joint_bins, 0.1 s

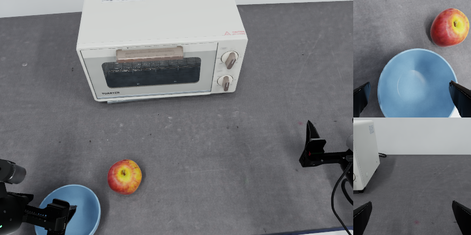R joints 5 0 0 -7 6 1, 243 -302 131, 99 -3 -15, -3 -100 -1, 92. L joints -3 33 32 -60 17 13, 154 243 99, 44 -33 -84, -37 -91 16, 90. Camera -38 38 605, 57 -6 -82, -11 -99 0

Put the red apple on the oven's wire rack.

128 128 128 128 128 128 255 113 133 129 136 125 128 254
